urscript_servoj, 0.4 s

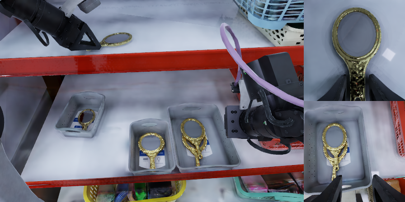R joints 19 51 44 -44 12 15, 251 -178 201, 65 1 -76, 1 -100 0, 34. L joints 7 96 109 -75 37 48, 378 178 346, 45 -56 -70, -77 -63 0, 25. Camera -85 3 567, 75 5 -66, 5 -100 -2
servoj([0.3382, 0.8871, 0.7725, -0.7754, 0.2080, 0.2542]) # right
rq_move(159) # right
servoj([0.1304, 1.6669, 1.9005, -1.3133, 0.6540, 0.8463]) # left
rq_move(185) # left

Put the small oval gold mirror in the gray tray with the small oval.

servoj([0.1629, 1.5580, 1.9188, -1.4078, 0.7558, 0.8521]) # left
rq_move(255) # left
